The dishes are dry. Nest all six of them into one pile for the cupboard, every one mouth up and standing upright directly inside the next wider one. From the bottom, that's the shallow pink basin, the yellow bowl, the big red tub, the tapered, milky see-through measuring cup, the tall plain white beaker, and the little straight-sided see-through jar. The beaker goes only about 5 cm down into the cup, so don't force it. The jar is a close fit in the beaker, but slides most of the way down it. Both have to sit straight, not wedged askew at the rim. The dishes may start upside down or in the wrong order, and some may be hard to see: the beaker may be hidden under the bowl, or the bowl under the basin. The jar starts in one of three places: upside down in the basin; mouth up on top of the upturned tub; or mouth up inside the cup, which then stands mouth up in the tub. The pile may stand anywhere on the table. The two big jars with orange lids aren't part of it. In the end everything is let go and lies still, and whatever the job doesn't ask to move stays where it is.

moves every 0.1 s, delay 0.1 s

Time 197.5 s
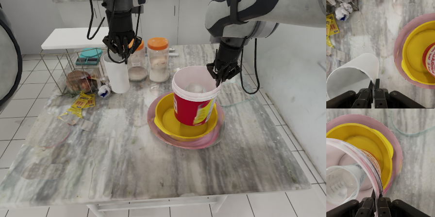C546 R552623400494600498600506497004e561519285 L464594403497600500600503497005e442518286

R489517510502501497496
R495515508502501496496
R499514506502501496496
R501509504502501496496
R502507502502501496496
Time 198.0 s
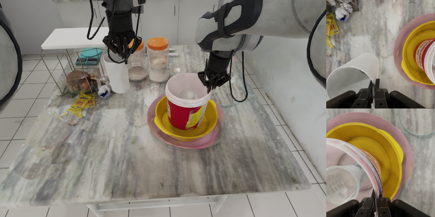C546 R547633402493600498600507498004e560522291 L464594403497600500600503497005e442518286

R503504500502501495496
R503502499502501495496
R503500498502501495496
R503498497502501496496
R504498497502501496496
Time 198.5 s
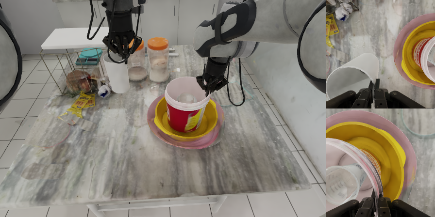C546 R546638403493600498600507497004e561523294 L464594403497600500600503497005e442518286

R504498497502501496496
R504499497502501496496
R504499496502501496496
R504499495502501496496
R504498495502501496496
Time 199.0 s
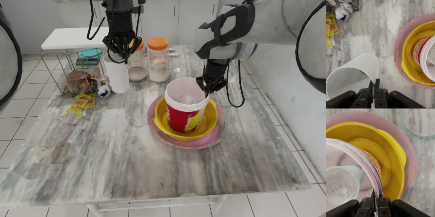C546 R546639404493600498600507497004e561524295 L464594403497600500600503497005e442518286

R504498495501501496496
R504498494501501496496
R504498494501501496496
R504498494501501496496
R504498494501501496496
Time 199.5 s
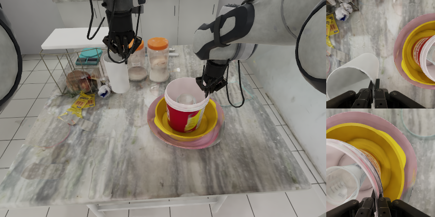C546 R546639404494600499600506497004e561524295 L464594403497600500600503497005e442518286

R505498494501500497496
R505498494501500497497
R505498493501500497497
R505498493501500497497
R504498493501500497537
R504498493500500497537
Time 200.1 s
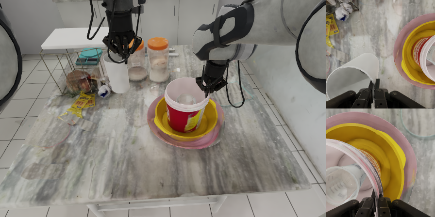C546 R546639404494600499600506497004e560524295 L464594403497600500600503497005e442518286

R504498494500500497536
R502495495500500498523
R501493497501500499511
R500492498
R500494498
